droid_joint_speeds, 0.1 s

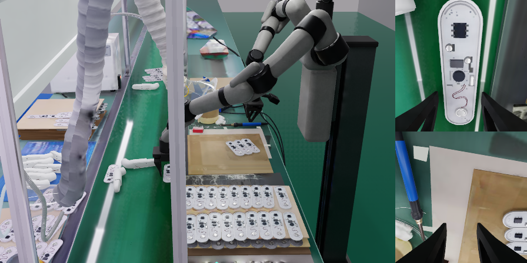R joints -53 79 -91 -138 -73 -28 -62, 205 -181 73, 9 -14 -99, -13 98 -15, 32. L joints -52 20 -64 -54 -13 23 -61, 536 179 4, 0 0 -100, -100 0 0, 47. Camera 462 1735 823, -2 -92 -39, -100 2 0

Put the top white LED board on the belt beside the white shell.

[0.00, 0.00, 0.00, 0.00, 0.00, 0.00, 0.00, 0.64, 0.00, 0.00, 0.00, 0.00, 0.00, -0.01, 0.00, 0.46]
